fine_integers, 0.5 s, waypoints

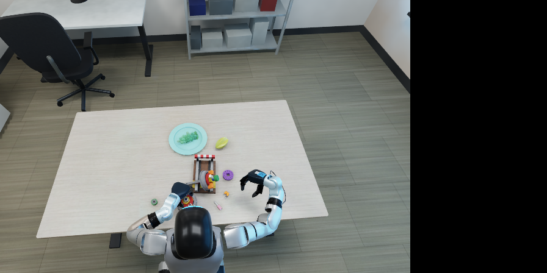R 228 -259 149, -63 53 -57, 65 76 -1, 46, tips -56 54 113, -54 109 120, -62 49 36. L 237 44 78, -13 -13 -98, 76 -66 -1, 57, tips 5 48 125, 6 115 132, 42 42 54. Camera -154 -32 1215, 56 -3 -83, -7 -100 -1
22849,-25908,14913,-7677,-20639,-3905,4602,-5635,5421,11293,-5397,10866,12038,-6197,4883,3588,23699,4361,7814,27899,12754,-2587,5675,543,4755,12487,623,11527,13229,4181,4182,5412

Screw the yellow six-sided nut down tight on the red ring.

22847,-25928,14937,-7691,-20643,-3912,4920,-5633,5433,11294,-5376,10788,12036,-6196,4883,3586,23916,4720,7246,24075,18483,-2203,6250,532,4804,12488,610,11480,13226,4181,4182,5408
